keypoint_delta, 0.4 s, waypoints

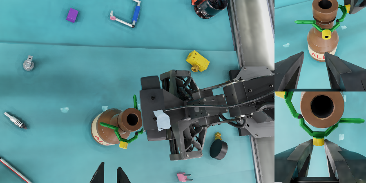R 253 543 84, -19 98 -3, -11 1 99, 13. L 163 524 -9, 22 50 84, 97 0 -25, 27. Camera 696, 36 90 23, 93 -37 0

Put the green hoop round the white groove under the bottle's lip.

R496500500500500514503500489 L500500499495501502504501500
